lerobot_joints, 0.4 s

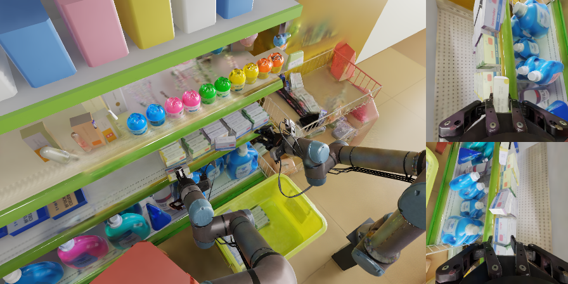R joints 97 -83 125 -192 -86 89, 602 -100 629, 85 15 -50, 50 8 86, 46. L joints 71 -77 126 -197 -81 -95, 652 289 587, 85 -10 -51, -51 7 -86, 34. Camera 111 465 1584, 49 -32 -81, -54 -84 0
{"right_j1.pos": 96.6, "right_j2.pos": -82.7, "right_j3.pos": 125.0, "right_j4.pos": -192.1, "right_j5.pos": -86.4, "right_j6.pos": 89.4, "right_grip.pos": 52, "left_j1.pos": 71.4, "left_j2.pos": -77.5, "left_j3.pos": 126.0, "left_j4.pos": -197.0, "left_j5.pos": -80.6, "left_j6.pos": -95.0, "left_grip.pos": 39}

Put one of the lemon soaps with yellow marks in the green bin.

{"right_j1.pos": 96.6, "right_j2.pos": -82.6, "right_j3.pos": 124.9, "right_j4.pos": -192.1, "right_j5.pos": -86.4, "right_j6.pos": 89.4, "right_grip.pos": 53, "left_j1.pos": 69.0, "left_j2.pos": -87.7, "left_j3.pos": 130.9, "left_j4.pos": -191.1, "left_j5.pos": -78.5, "left_j6.pos": -97.3, "left_grip.pos": 0}
